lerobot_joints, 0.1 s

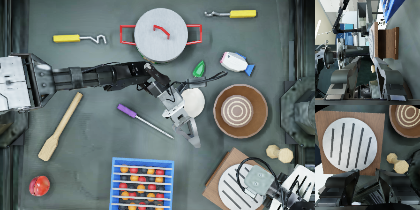R joints 46 -18 34 -2 73 80, -186 -289 144, 3 3 -100, 84 -54 1, 32. L joints 13 38 4 -105 66 44, -76 -104 127, -78 -63 -8, 7 4 -100, 26. Camera -2 -3 844, 3 -1 -100, 0 -100 1
{"right_j1.pos": 46.2, "right_j2.pos": -17.7, "right_j3.pos": 33.7, "right_j4.pos": -2.2, "right_j5.pos": 72.8, "right_j6.pos": 80.2, "right_grip.pos": 49, "left_j1.pos": 12.7, "left_j2.pos": 37.8, "left_j3.pos": 3.5, "left_j4.pos": -105.2, "left_j5.pos": 66.3, "left_j6.pos": 44.4, "left_grip.pos": 41}

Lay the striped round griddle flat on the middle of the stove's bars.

{"right_j1.pos": 51.4, "right_j2.pos": -12.2, "right_j3.pos": 29.6, "right_j4.pos": -2.3, "right_j5.pos": 71.6, "right_j6.pos": 86.8, "right_grip.pos": 47, "left_j1.pos": 10.5, "left_j2.pos": 41.7, "left_j3.pos": -0.6, "left_j4.pos": -110.0, "left_j5.pos": 66.7, "left_j6.pos": 45.6, "left_grip.pos": 41}
